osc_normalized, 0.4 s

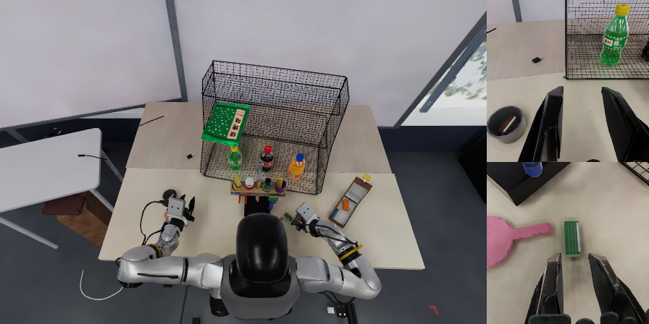R 240 -158 35, 51 48 -71, 67 -74 -1, 22. L 270 240 160, 95 -20 -24, -21 -98 -1, 30. Camera -150 38 1027, 55 1 -83, 0 -100 -1

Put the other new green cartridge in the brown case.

[0.092, 0.107, -0.114, 0.011, -0.007, 0.034, 0.43, 0.000, 0.000, 0.000, 0.000, 0.000, 0.000, 0.25]
